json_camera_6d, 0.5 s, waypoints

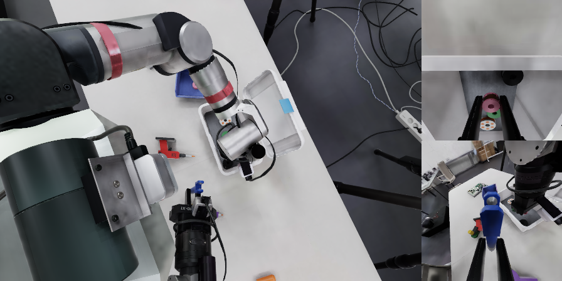R -50 152 692, -5 -76 65, 95 16 27, 16. L 83 26 867, 0 16 99, -94 34 -5, 27. Camera 918, 0 -15 -99
{"right": {"position": [-0.050, 0.152, 0.692], "rotation": [0.308, -0.627, -0.715, 0.950, 0.161, 0.268], "gripper": 0.016}, "left": {"position": [0.083, 0.026, 0.867], "rotation": [0.346, 0.927, -0.147, -0.938, 0.341, -0.054], "gripper": 0.027}}

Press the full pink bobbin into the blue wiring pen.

{"right": {"position": [-0.056, 0.114, 0.635], "rotation": [0.473, -0.407, -0.782, 0.871, 0.084, 0.484], "gripper": 0.000}, "left": {"position": [0.083, 0.025, 0.867], "rotation": [0.348, 0.926, -0.147, -0.938, 0.343, -0.054], "gripper": 0.000}}
